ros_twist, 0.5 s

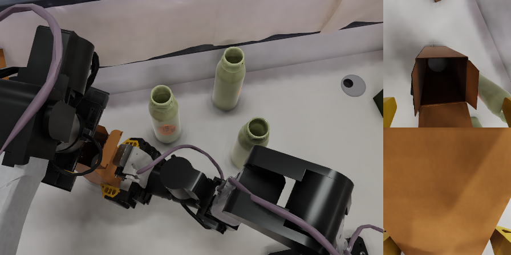R 250 138 69, 48 84 -25, 87 -50 -1, 75. L 256 162 259, 25 10 -96, 86 -49 18, 93. Camera 46 18 802, 34 -6 -94, -18 -98 0

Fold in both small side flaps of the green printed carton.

right_twist: {linear: {x: 0.000, y: 0.000, z: -0.001}, angular: {x: 0.00, y: 0.00, z: 0.00}}
right_gripper: {position: 0.067}
left_twist: {linear: {x: 0.001, y: 0.000, z: -0.001}, angular: {x: 0.00, y: 0.00, z: 0.00}}
left_gripper: {position: 0.094}
